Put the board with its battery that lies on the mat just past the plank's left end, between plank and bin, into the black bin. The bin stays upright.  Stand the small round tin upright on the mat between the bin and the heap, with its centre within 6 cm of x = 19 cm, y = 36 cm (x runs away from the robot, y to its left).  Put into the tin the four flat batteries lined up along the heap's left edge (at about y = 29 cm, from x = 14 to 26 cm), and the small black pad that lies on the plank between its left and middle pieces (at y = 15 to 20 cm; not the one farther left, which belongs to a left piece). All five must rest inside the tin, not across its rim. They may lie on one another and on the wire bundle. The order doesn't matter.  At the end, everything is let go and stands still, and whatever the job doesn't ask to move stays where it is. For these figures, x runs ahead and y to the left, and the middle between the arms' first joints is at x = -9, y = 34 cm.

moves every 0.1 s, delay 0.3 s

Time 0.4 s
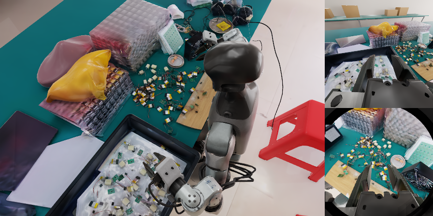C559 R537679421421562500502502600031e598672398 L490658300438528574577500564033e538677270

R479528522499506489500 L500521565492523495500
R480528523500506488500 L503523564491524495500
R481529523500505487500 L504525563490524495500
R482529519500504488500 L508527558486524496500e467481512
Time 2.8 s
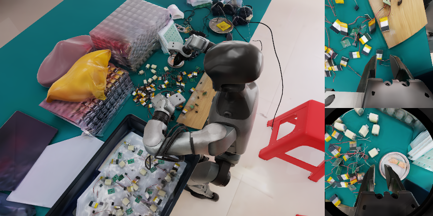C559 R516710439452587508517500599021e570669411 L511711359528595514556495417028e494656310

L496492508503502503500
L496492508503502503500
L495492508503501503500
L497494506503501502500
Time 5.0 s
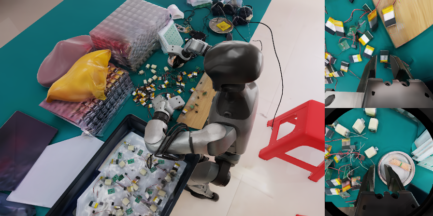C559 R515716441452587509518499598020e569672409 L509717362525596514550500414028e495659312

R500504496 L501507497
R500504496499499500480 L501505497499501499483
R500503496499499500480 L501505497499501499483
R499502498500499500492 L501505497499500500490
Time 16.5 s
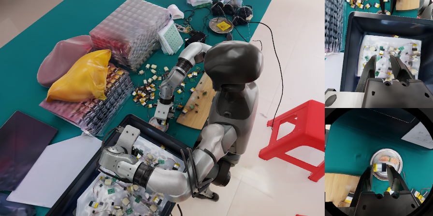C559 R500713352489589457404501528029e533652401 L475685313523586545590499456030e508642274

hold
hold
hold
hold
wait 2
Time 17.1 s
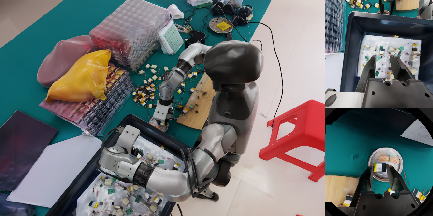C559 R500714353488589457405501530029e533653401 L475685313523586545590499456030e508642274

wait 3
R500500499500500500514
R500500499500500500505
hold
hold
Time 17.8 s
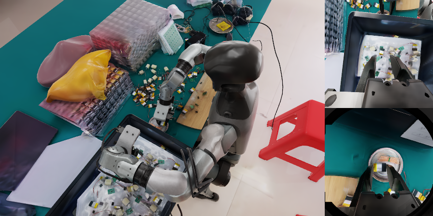C559 R500714352488589457404501529031e533653401 L475685313523586545590499456030e508642274

hold
hold
hold
R498494503500504500500
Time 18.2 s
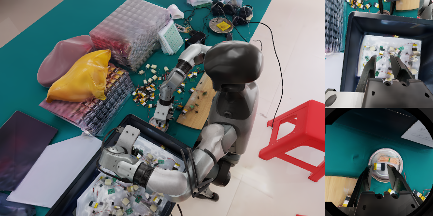C559 R500714352487589457404501529034e533653401 L475685313523586545590499456030e508642274

R497488506500508500500
R495488513499515500495
R493490517499519500495
R491494521498524500500
R490497523498526500500
R489498524498528501500
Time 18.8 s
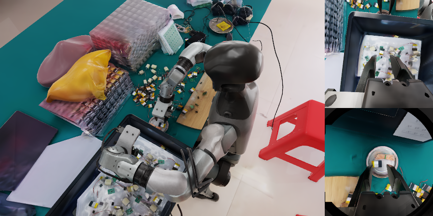C559 R498711355482589459408500540031e535653402 L475685313523586545590499456030e508642274

R489498525498528501500
R488498526499529501500
R488498527499529501500
R488499526499529501500
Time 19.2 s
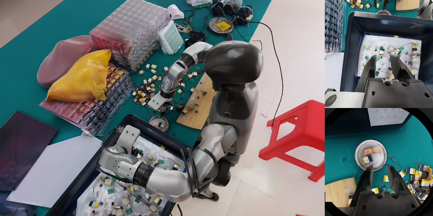C559 R495711363469588465425500566029e539655405 L475685313523586545590499456030e508642274

R488498526498528502500
R489498524499526502500
R491498521498524502500
R492498517499518502500
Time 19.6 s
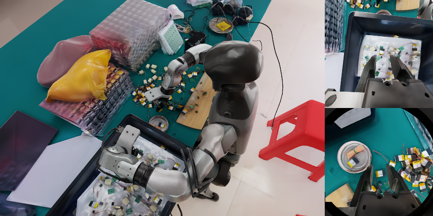C559 R491711372457587477452499588029e542658407 L475685313523586545590499456030e508642274

R494499512498513501500
R496499507499507500500
R498499503499504500500
hold
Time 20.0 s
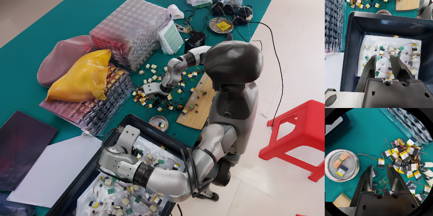C559 R488711379451586489476499597029e544661407 L475685313523586545590499456030e508642274

hold
hold
hold
hold
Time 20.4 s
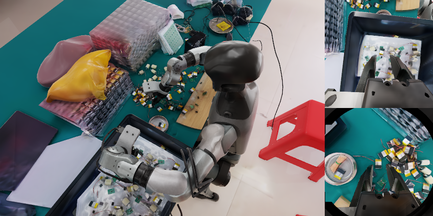C559 R488711380450586491480499598029e544661407 L475685313523586545590499456030e508642274

hold
hold
R501508499500501500500
R503516498500503500500
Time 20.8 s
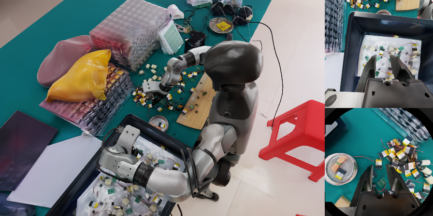C559 R487711380450586491481500598029e544661407 L475685313523586545590499456030e508642274

R503519498
R502517500502502500500
R500512501
R500511500
R501510501
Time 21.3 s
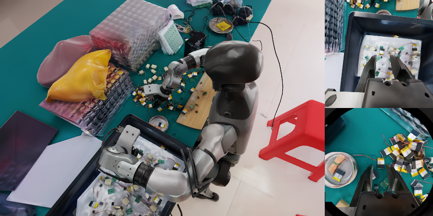C559 R488715379450586491483501599029e545664406 L475685313523586545590499456030e508642274

R501510500
R501507500
R501505500
R503505500501499499480
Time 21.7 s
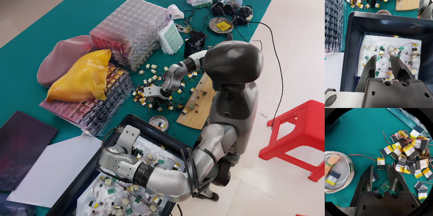C559 R488718379450586492485500599029e545665406 L475685313523586545590499456030e508642274

R504505500501499499480
R504505499500499498489
R504505499500499498492
R504505499500499498492
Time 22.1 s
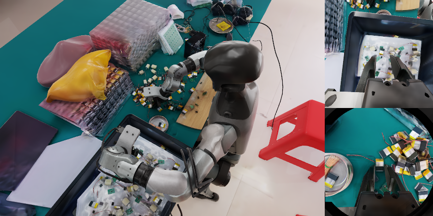C559 R487719380448585493485500599019e545666405 L475685313523586545590499456030e508642274

R504505499500499498492
R505497498
R505488497500497498490
R508478486500492498490
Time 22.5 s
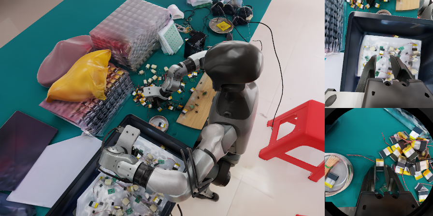C559 R487719380448585492485500599018e545665406 L475685313523586545590499456030e508642274

R506469476500489501490
R510478461500483501490
R513489452500480500490
R512499456500482500490
R511504467501486500490e493510487
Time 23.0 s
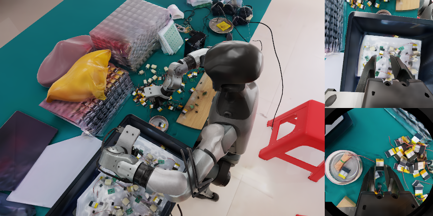C559 R490712374451586488476500597018e544663406 L475685313523586545590499456030e508642274

R506509483501492500490e498511491
R502511493501496501490
R498507501
R499504500
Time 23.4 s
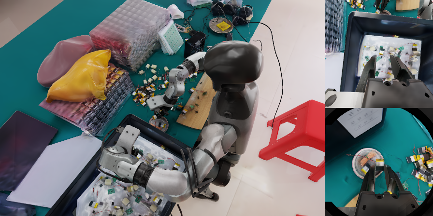C559 R494712360455586478458501591018e540665402 L475685313523586545590499456030e508642274

hold
hold
hold
hold
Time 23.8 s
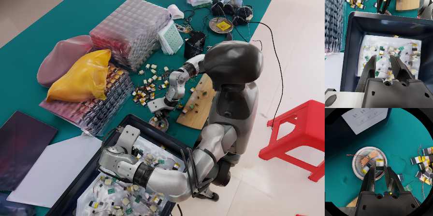C559 R494714359454586478456500590018e541667401 L475685313523586545590499456030e508642274

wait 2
R500500498
R500500497
R500500498500500500514
R499500500501501500510
R499500501501501500506
hold
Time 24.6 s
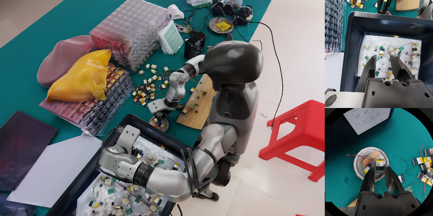C559 R494714358454586477455500590019e541667401 L475685313523586545590499456030e508642274

hold
hold
R499494503500504500500
R497488505500508500500
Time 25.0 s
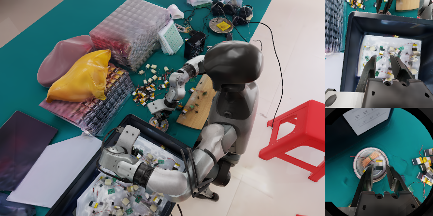C559 R494714358454586478456500590027e541667400 L475685313523586545590499456030e508642274

R494486508499515501500
R491488511499520501500
R489493513498525502500
R488496515498528502500e505517489
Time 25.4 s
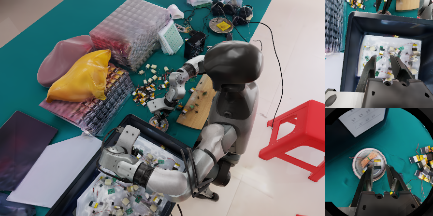C559 R493713360453586482462499593027e541667400 L475685313523586545590499456030e508642274

R487498517499530502500e505519486
R486497517499530502500
R486497522501531502500
R488499520500530502500
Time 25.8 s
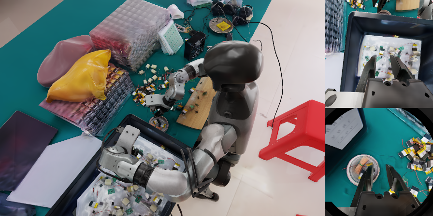C559 R490711364448585496490499600027e542671398 L475685313523586545590499456030e508642274

R488500520500530502500
R488500520501530502500
R488500521502531502500e495507480
R488500521502530502500e494505479
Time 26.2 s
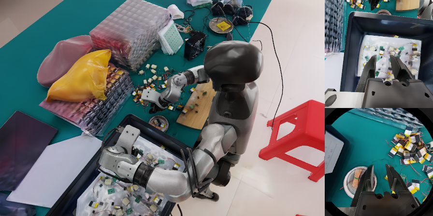C559 R486710370449585514526499597027e542675393 L475685313523586545590499456030e508642274

R489500520502528502500
R491500521503526501500
R493499514502519502500
R495499510502514502500
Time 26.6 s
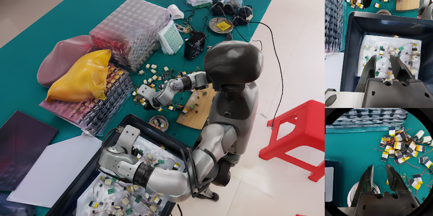C559 R482711376456584532558500582027e540677387 L475685313523586545590499456030e508642274

R497498506502507501500
R497497501502503501500
R498497499
R498498499
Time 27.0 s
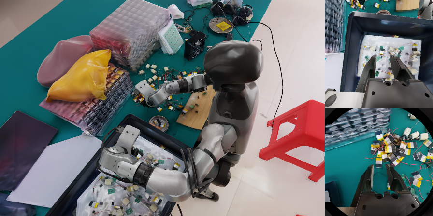C559 R480711381464583542575499566027e537676383 L475685313523586545590499456030e508642274

R498497499
R498497499
R498498498
R499498499
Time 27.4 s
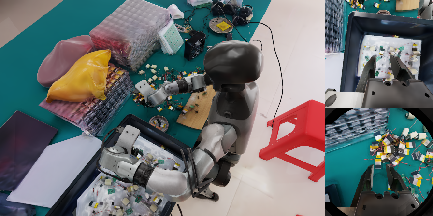C559 R480711381465583544576498565027e537676383 L475685313523586545590499456030e508642274

R499499499
hold
hold
hold
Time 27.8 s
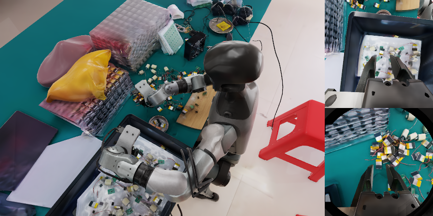C559 R480711381464582544576498565027e537676382 L475685313523586545590499456030e508642274

R501508499
R502516498
R503519499
R503518500
R502515501
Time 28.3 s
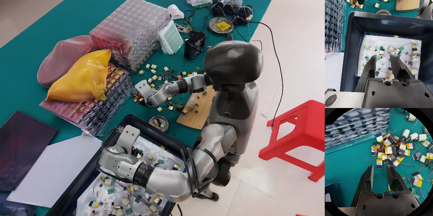C559 R479711381463582544576499566027e537676382 L475685313523586545590499456030e508642274

R502513500
R502511500
R502511500
R502509501
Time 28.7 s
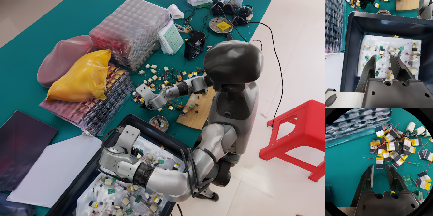C559 R480716380463582544576499566027e538677381 L475685313523586545590499456030e508642274

R503507501
R503505500500500499482
R503505500499500499482
R503505501500500498490
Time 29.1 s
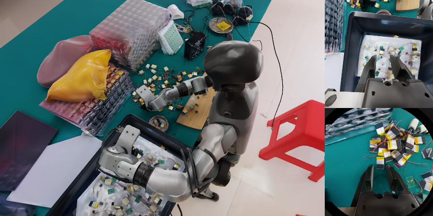C559 R480719380463582544576499565027e538677381 L475685313523586545590499456030e508642274

R504505500500500498492
R504505501500500498492
R503504501500500498492
R504501497
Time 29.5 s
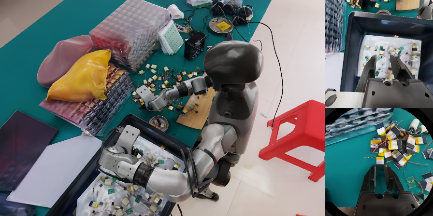C559 R479719380462581544575499566017e538678381 L475685313523586545590499456030e508642274

R505499493
R506491492500495499490
R505483492499490500490
R505477489499482500490
R507476485499477500490
R511483482499472500490
R514491478498470500490
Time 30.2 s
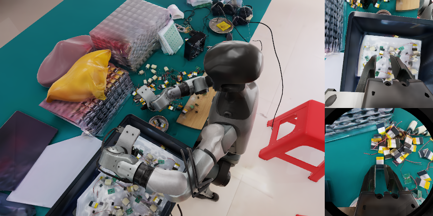C559 R481715379460582542571498571017e540678382 L475685313523586545590499456030e508642274

R515496475499469500490
R515497474498468500490
R516498475498468500490
R517499475498469500490
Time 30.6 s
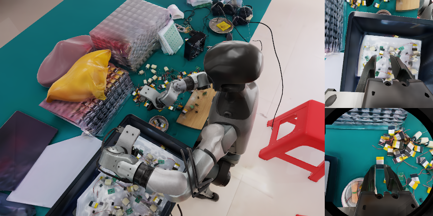C559 R485711374450582528546497589017e543678389 L475685313523586545590499456030e508642274

R517499475498469500490
R517499477499469500490
R518499478499469500490e504497508
R517498478499470500490e502497506
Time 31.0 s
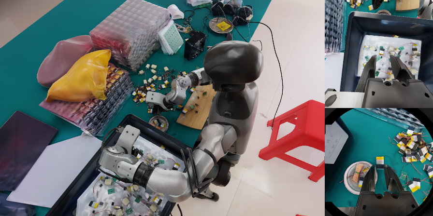C559 R490711366443582508511498599017e545677394 L475685313523586545590499456030e508642274

R516497481500472500490
R514497483500473500490
R512503486500478500490
R510508489500483500490
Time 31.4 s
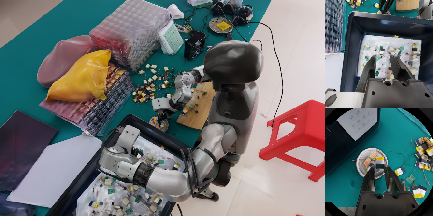C559 R497711358446583485474500596017e547676397 L475685313523586545590499456030e508642274

R505512495500491501490
R502514499500496501490
R499509501
R498503501
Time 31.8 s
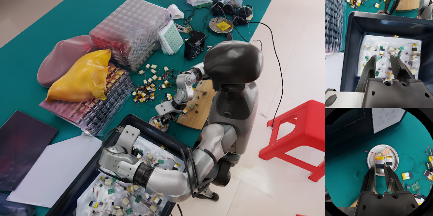C559 R501712353451583472450500587017e546674399 L475685313523586545590499456030e508642274

R498500502
R498500502
R498500502
R498500502
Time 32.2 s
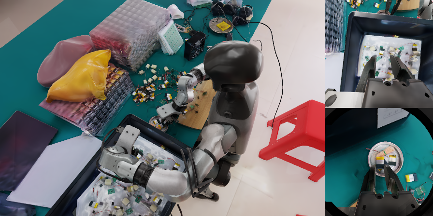C559 R501715353452582471447499585017e547675399 L475685313523586545590499456030e508642274

hold
hold
hold
hold
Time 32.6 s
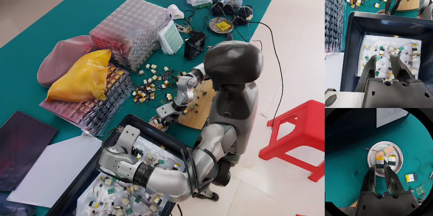C559 R501716353452582471448500585017e548675399 L475685313523586545590499456030e508642274

hold
R500500500500500500514
R500500500500500500506
hold
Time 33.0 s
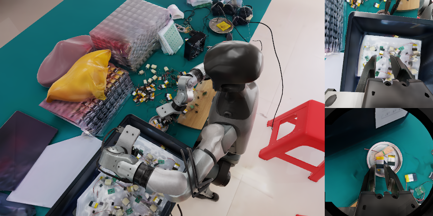C559 R501715353451582471448500586017e548675399 L475685313523586545590499456030e508642274

hold
hold
hold
hold
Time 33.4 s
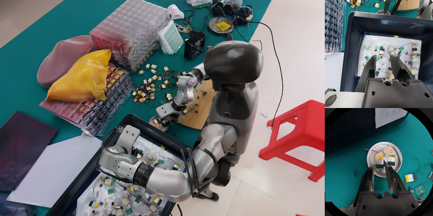C559 R501715353451582471448500586023e548675399 L475685313523586545590499456030e508642274

R500492503
R499483505500499499500
R497483521501494497520
R494487536502490496520
R492494546504488495511
R490498545504488495500
